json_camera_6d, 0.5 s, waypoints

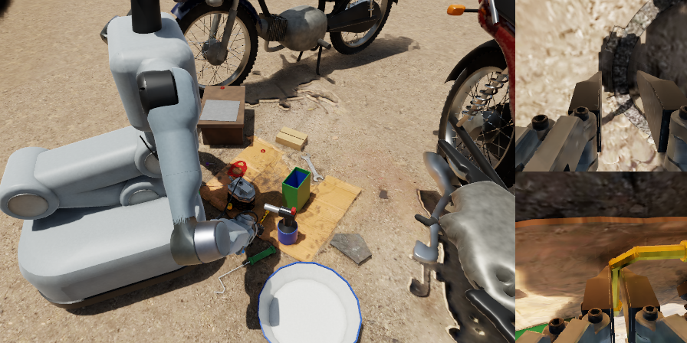R 7 229 1331, 24 7 97, -87 -43 25, 7. L -477 -233 1778, -1 71 70, 100 -5 6, 23. Camera 1109, 0 -71 -71
{"right": {"position": [0.007, 0.229, 1.331], "rotation": [-0.434, 0.900, 0.047, -0.867, -0.432, 0.248], "gripper": 0.007}, "left": {"position": [-0.477, -0.233, 1.778], "rotation": [-0.082, -0.701, 0.708, 0.997, -0.052, 0.064], "gripper": 0.023}}

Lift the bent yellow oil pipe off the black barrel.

{"right": {"position": [0.007, 0.229, 1.331], "rotation": [-0.432, 0.900, 0.053, -0.868, -0.431, 0.247], "gripper": 0.027}, "left": {"position": [-0.476, -0.232, 1.778], "rotation": [-0.082, -0.700, 0.710, 0.997, -0.052, 0.064], "gripper": 0.023}}
